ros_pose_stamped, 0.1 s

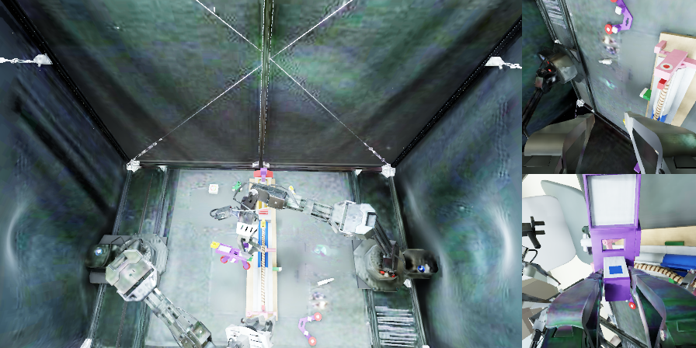R 8 54 233, -69 17 -71, 68 -18 -71, 22. L -202 -25 235, 43 -62 -66, 10 75 -65, 33. Camera -208 17 1216, 45 -1 -89, 2 -100 2
right_pose: {position: {x: 0.0080, y: 0.0537, z: 0.2326}, orientation: {x: -0.731, y: -0.565, z: 0.237, w: 0.301}}
right_gripper: {position: 0.0219}
left_pose: {position: {x: -0.2023, y: -0.0253, z: 0.2348}, orientation: {x: -0.032, y: 0.909, z: -0.349, w: 0.226}}
left_gripper: {position: 0.0330}

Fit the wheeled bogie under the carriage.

right_pose: {position: {x: 0.0080, y: 0.0538, z: 0.2326}, orientation: {x: -0.731, y: -0.565, z: 0.237, w: 0.301}}
right_gripper: {position: 0.0000}
left_pose: {position: {x: -0.2034, y: -0.0431, z: 0.2351}, orientation: {x: -0.077, y: 0.911, z: -0.366, w: 0.171}}
left_gripper: {position: 0.0317}
